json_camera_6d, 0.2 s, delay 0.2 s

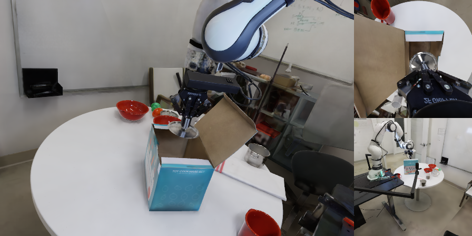R 24 19 636, -21 89 41, -95 -10 -28, 2. Camera 504, 22 -88 -42
{"arm": {"position": [0.024, 0.019, 0.636], "rotation": [0.213, 0.446, -0.869, -0.954, -0.097, -0.284], "gripper": 0.002}}

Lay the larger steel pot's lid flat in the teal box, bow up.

{"arm": {"position": [0.016, 0.021, 0.641], "rotation": [0.178, 0.466, -0.867, -0.958, -0.118, -0.260], "gripper": 0.000}}
